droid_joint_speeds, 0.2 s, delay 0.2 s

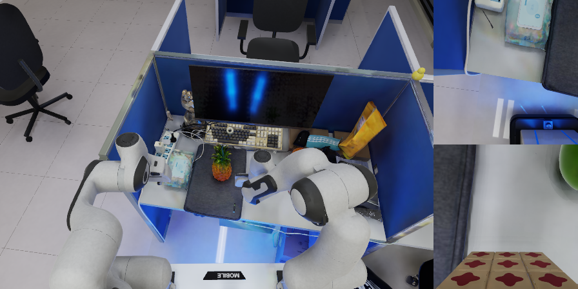R joints 6 13 13 -148 -9 160 74, 417 -153 94, 0 0 -100, -4 -100 0, 57. L joints 0 -40 -1 -156 0 115 46, 328 300 340, -1 2 -100, -3 -100 -2, 78. Camera -140 17 1261, 57 1 -82, -1 -100 -2

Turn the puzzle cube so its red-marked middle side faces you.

[-0.01, -0.01, 0.01, -0.01, 0.00, 0.00, -0.03, 0.79, 0.00, 0.00, 0.00, 0.00, 0.00, 0.00, 0.00, 0.00]
